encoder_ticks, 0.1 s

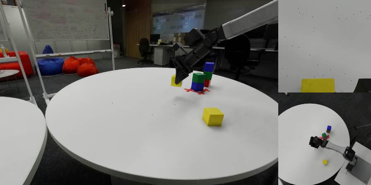R joints 5 117 91 -22 -12 -13, 512 74 89, 63 27 -73, 39 -92 -1, 46. Camera 151 660 303, 69 -61 -39, -66 -75 -1
2108,3382,3087,1794,1907,1904,46

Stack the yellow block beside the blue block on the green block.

2083,3321,3098,1738,1999,2003,35
